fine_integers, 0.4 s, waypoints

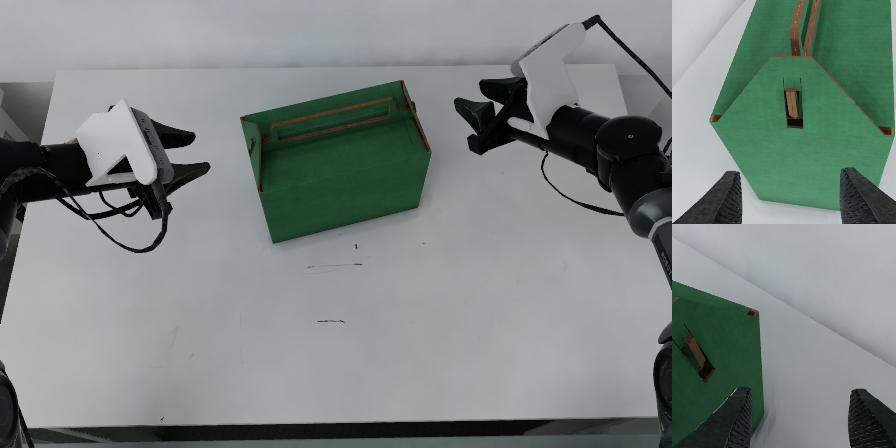R 475 -173 211, 68 56 -47, 64 -77 1, 43. L 388 185 219, 45 -71 -54, -88 -46 -13, 44. Camera 4 -3 850, 42 1 -91, 0 -100 -1
47495,-17346,21084,-22923,-8351,-13743,4349,38774,18546,21885,20553,-13508,12200,4397

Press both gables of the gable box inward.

48103,-19343,22684,-22882,-8360,-13623,6034,37966,20542,22685,20699,-14270,12646,6045
